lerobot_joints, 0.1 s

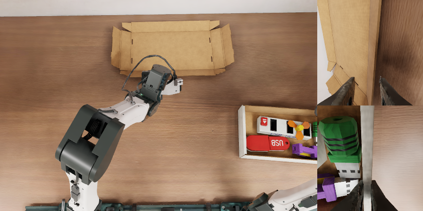R joints -52 114 84 -62 0 -48, 220 -539 59, -3 1 -100, -9 -100 -1, 9. L joints -29 115 63 8 -21 69, 463 58 43, 74 -1 -67, -67 -2 -74, 31. Camera 33 30 886, 35 1 -94, -1 -100 -1
{"right_j1.pos": -52.1, "right_j2.pos": 113.7, "right_j3.pos": 84.1, "right_j4.pos": -61.8, "right_j5.pos": 0.4, "right_j6.pos": -47.6, "right_grip.pos": 10, "left_j1.pos": -28.7, "left_j2.pos": 115.2, "left_j3.pos": 63.4, "left_j4.pos": 7.5, "left_j5.pos": -21.4, "left_j6.pos": 68.5, "left_grip.pos": 33}

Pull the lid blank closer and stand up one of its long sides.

{"right_j1.pos": -52.0, "right_j2.pos": 113.5, "right_j3.pos": 82.1, "right_j4.pos": -59.4, "right_j5.pos": 0.0, "right_j6.pos": -47.7, "right_grip.pos": 0, "left_j1.pos": -29.1, "left_j2.pos": 117.3, "left_j3.pos": 62.6, "left_j4.pos": 8.5, "left_j5.pos": -22.1, "left_j6.pos": 68.7, "left_grip.pos": 32}
